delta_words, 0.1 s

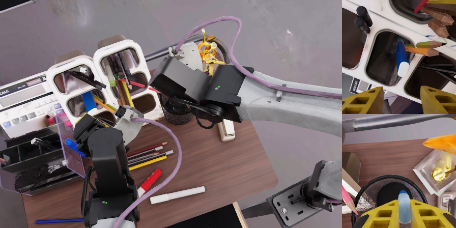R 34 670 310, -14 82 55, 96 -2 27, 9. L -164 665 220, -39 49 78, 59 79 -20, 37. Camera 793, 0 94 34, 100 0 0

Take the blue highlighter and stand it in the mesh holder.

R left 2 down 1 tipaway 0 close 9 L right 0 tipaway 0 open 1
